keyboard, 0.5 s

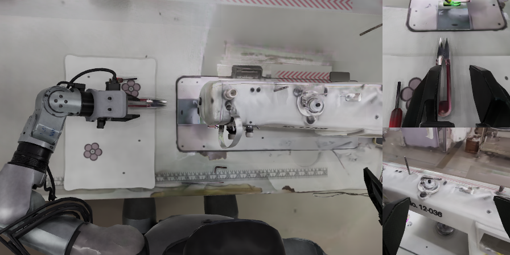R 388 444 -55, -36 28 89, 93 3 37, 82. L -14 705 44, 83 55 -3, -4 1 -100, 28. Camera 752, 15 99 0, 99 -15 0

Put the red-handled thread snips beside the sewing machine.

L> r1 w3
